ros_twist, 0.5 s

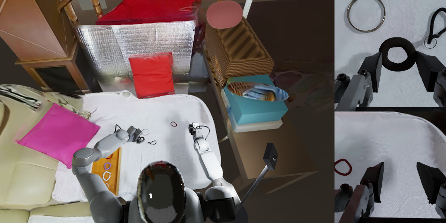R 662 -268 128, 87 0 -50, 0 -100 0, 44. L 610 161 51, 31 -38 -87, -78 -63 0, 43. Camera -90 -20 1433, 57 -3 -82, -10 -99 -3

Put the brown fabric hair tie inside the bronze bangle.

right_twist: {linear: {x: 0.000, y: 0.000, z: 0.000}, angular: {x: 0.00, y: 0.00, z: 0.00}}
right_gripper: {position: 0.044}
left_twist: {linear: {x: 0.141, y: -0.037, z: -0.016}, angular: {x: 0.04, y: 0.01, z: 0.60}}
left_gripper: {position: 0.037}
